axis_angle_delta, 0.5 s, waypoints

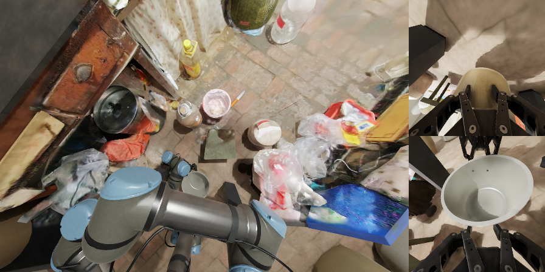R 112 28 167, -39 -44 -81, -47 85 -23, 56. L -83 -81 159, 63 13 -76, -47 85 -24, 56. Camera 390 -126 1097, 2 13 -99, 22 -97 -12

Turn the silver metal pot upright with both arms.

right position: -0.7 -0.3 -3.0; rotation: -0.17 0.98 0.04 1.4; gripper: 5.6
left position: -0.2 0.4 -2.7; rotation: 0.60 0.80 0.00 1.4; gripper: 5.6
